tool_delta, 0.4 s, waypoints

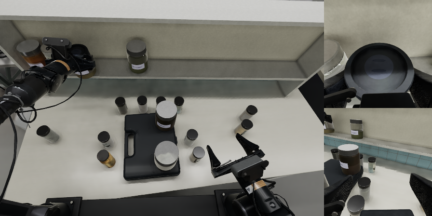R 218 502 170, -32 19 93, 93 -12 35, 100. L -306 448 490, 1 46 89, 100 1 -1, 85. Camera 694, 3 86 52, 100 -3 0

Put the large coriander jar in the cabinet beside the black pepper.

R500500500 L505498530501498499459
